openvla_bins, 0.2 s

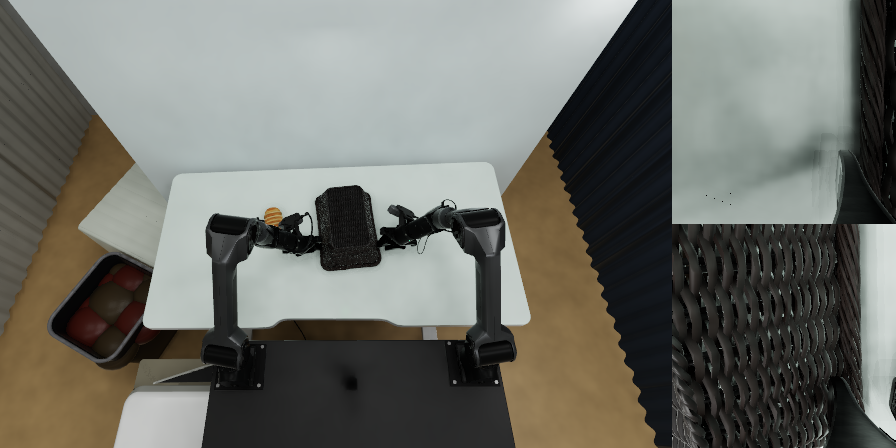R 157 68 1225, -59 40 70, 81 30 51, 28. L -69 77 1222, 56 16 81, 81 -29 -51, 28. Camera 1144, -1 -47 -88

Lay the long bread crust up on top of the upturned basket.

132 118 111 136 124 119 177 126 113 100 119 122 133 175
